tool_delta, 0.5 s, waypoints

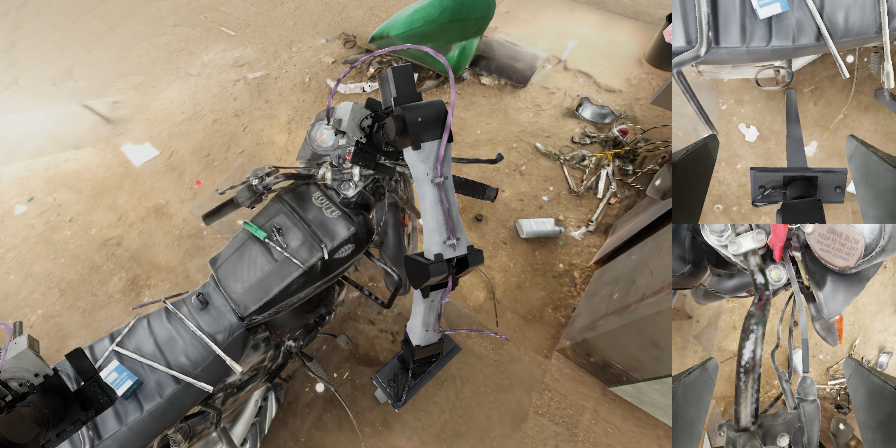R 109 613 554, -26 80 55, 28 -48 83, 87. L -407 657 38, -29 88 38, 78 -1 62, 87. Camera 960, 0 86 51, 100 0 0

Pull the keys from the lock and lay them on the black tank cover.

R507501609503488499499 L500500500500500500500
